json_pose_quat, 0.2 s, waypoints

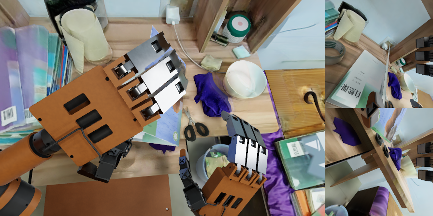R 340 -337 35, 65 28 -71, -31 95 8, 114, tips -129 -32 146, -226 -162 111, -203 -195 108, -176 -221 95. L 428 -154 193, 45 -1 -89, 86 -26 43, 115, tips -131 42 141, -206 170 113, -183 202 110, -153 225 99. Camera 276 -167 601, 33 -11 -94, -8 -99 9
{"right": {"position": [0.340, -0.337, 0.035], "rotation": [0.366, -0.132, 0.916, 0.097], "gripper": 0.114, "thumb": [-0.129, -0.032, 0.146], "index": [-0.226, -0.162, 0.111], "middle": [-0.203, -0.195, 0.108], "ring": [-0.176, -0.221, 0.095]}, "left": {"position": [0.428, -0.154, 0.193], "rotation": [0.143, 0.773, 0.592, 0.181], "gripper": 0.115, "thumb": [-0.131, 0.042, 0.141], "index": [-0.206, 0.170, 0.113], "middle": [-0.183, 0.202, 0.110], "ring": [-0.153, 0.225, 0.099]}}

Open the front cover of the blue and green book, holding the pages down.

{"right": {"position": [0.337, -0.333, 0.039], "rotation": [0.367, -0.133, 0.916, 0.096], "thumb": [-0.129, -0.033, 0.146], "index": [-0.225, -0.162, 0.112], "middle": [-0.203, -0.194, 0.109]}, "left": {"position": [0.428, -0.157, 0.196], "rotation": [0.142, 0.775, 0.588, 0.182], "gripper": 0.114}}
